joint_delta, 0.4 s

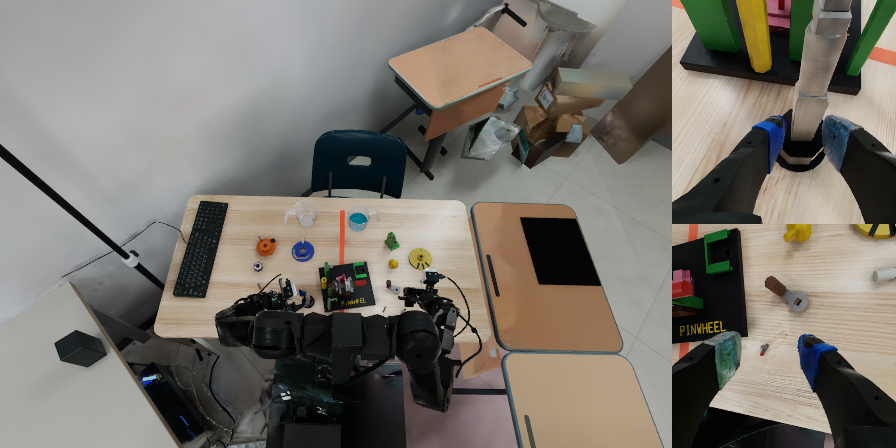R joints -28 19 27 114 47 18 -61, 222 -226 160, 58 28 -76, 8 -95 -29, 36. L joints -18 -44 68 51 -9 -29 -43, 220 124 46, 29 -82 -49, -94 -33 0, 24. Camera -172 31 1268, 50 0 -87, 3 -100 2

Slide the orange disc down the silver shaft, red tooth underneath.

R497558596559672395374501 L500500500500500500500501
